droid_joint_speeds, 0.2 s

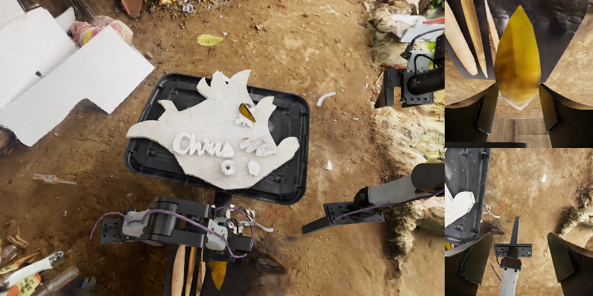R joints -12 86 109 -87 -6 -10, 274 -446 307, 45 1 -89, -1 -100 -2, 87. L joints -103 124 52 -17 5 -98, -116 110 -110, -9 1 -100, -8 -100 0, 64. Camera -137 146 910, 43 -8 -90, -8 -100 5

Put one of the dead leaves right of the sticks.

[0.00, 0.00, 0.00, 0.00, 0.00, 0.00, 0.00, -0.01, 0.95, 0.19, 0.74, -0.02, 0.05, 0.28]
